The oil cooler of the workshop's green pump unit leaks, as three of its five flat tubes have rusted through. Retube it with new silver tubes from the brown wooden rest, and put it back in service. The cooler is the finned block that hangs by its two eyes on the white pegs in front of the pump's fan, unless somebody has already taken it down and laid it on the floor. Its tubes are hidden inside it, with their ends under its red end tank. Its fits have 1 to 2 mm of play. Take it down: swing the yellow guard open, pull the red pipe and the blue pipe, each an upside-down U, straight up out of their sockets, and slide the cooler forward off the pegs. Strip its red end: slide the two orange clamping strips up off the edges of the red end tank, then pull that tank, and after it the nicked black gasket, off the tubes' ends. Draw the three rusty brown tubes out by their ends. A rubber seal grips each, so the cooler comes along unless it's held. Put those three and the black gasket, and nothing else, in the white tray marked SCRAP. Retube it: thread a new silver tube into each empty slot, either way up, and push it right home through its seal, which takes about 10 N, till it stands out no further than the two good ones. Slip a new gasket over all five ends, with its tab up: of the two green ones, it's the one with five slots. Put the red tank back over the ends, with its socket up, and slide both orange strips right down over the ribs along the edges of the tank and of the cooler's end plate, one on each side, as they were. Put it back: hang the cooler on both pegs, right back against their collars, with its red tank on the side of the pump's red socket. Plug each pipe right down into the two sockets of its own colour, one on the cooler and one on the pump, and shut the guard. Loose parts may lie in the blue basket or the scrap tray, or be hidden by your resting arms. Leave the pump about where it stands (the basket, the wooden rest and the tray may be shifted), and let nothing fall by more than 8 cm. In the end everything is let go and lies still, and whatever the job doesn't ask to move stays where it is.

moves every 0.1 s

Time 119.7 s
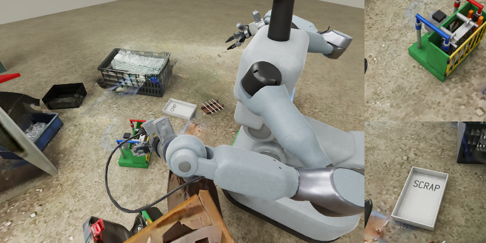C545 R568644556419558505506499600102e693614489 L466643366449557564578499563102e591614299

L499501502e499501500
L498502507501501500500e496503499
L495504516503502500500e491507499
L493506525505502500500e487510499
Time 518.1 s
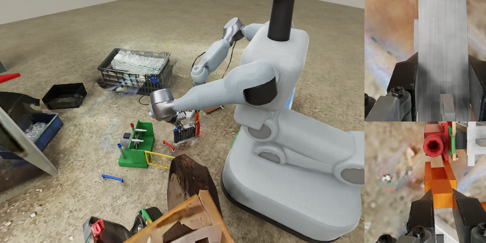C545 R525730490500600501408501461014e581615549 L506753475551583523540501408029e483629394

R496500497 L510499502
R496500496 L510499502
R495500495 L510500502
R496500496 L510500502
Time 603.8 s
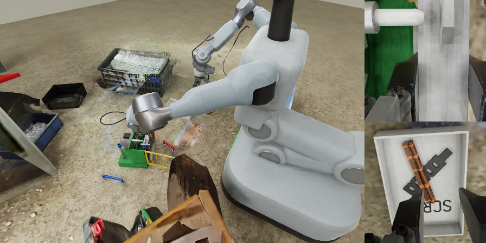C545 R522721534485599507462501407028e597588557 L448739445502594534600501491029e477607359

L497499500
L496499500
L497500499
L495500500
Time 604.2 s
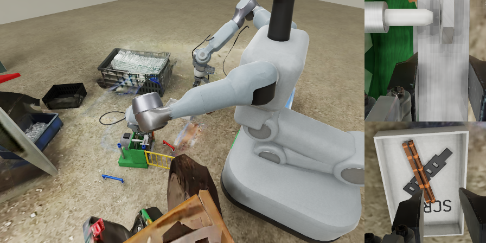C545 R522721534485599507462501407028e597588557 L446738445501594534600502492029e477607359

L495500500
L496500500
L496500499
L496500500
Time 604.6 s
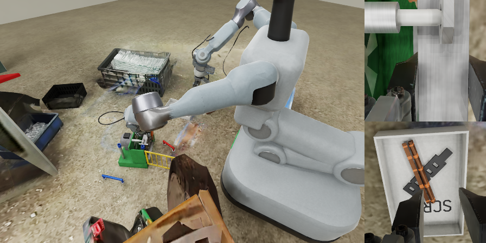C545 R522721534485599507462501407028e597588557 L445738445501594534600502492029e477607360

L496500500
L496500500
L494500500
L495500500
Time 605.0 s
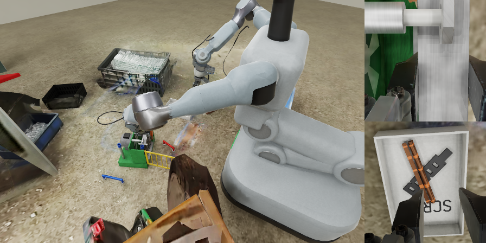C545 R522721534485599507462501407028e597588557 L444738445502594534600501492029e477608360

L496499500
L498500500
L498500500
L498500500
L498499500
L498500500
L498500500
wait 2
L497500500
L495500500
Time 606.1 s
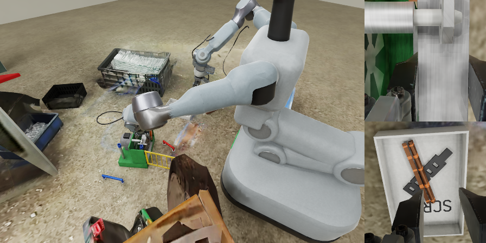C545 R522721534485599507462501407028e597588557 L443738445501594534600502492029e477608361

L496500500
L496500500
L496500500
L495500500
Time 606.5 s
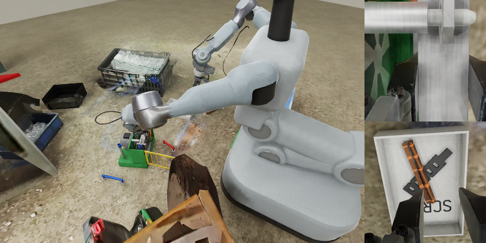C545 R522721534485599507462501407028e597588557 L441738445501594534600502492029e476608362

L495500500
L495500500
L496500500
L498500500
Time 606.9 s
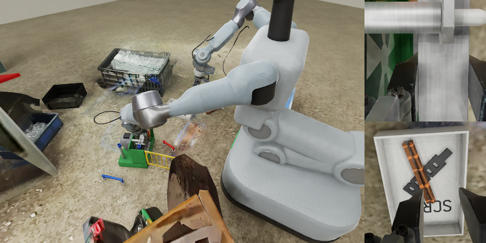C545 R522721534485599507462501407028e597588557 L440738446501594534600502492029e476608363

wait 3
L499501500
L499502500
L499501499500500500517
L499501499500500500517
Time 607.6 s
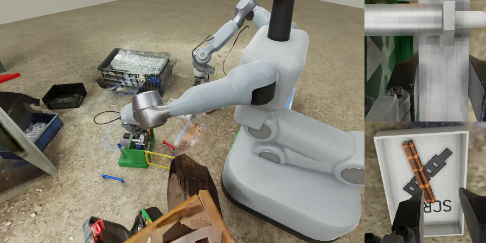C545 R522721534485599507462501407028e597588557 L439738446501594535600502492035e476608363

L499501499499500500515
L504504496498500500505
L505504495
L506505494
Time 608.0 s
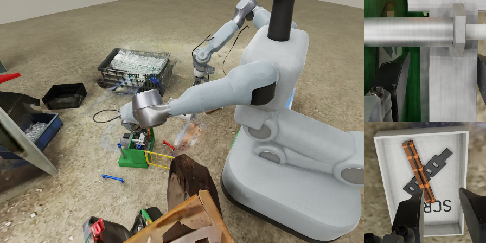C545 R522721534485599507462501407028e597588557 L438737447500594535600503492045e476608363

L505505493
L505499491
L505494490
L505491489
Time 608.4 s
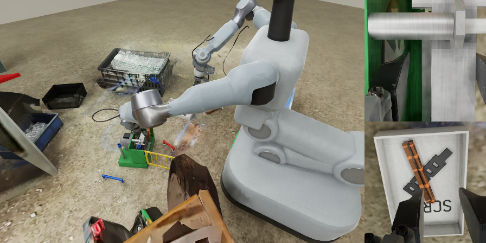C545 R522721534485599507462501407028e597588557 L438735446499594535600503492045e476606361

L507491489
L507491489
L507492489
L507492489
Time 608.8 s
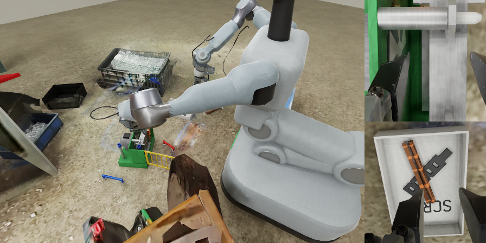C545 R522721534485599507462501407028e597588557 L438729444499594535600503492045e476602358

L506492489
L506492489
L507492489
L507491489
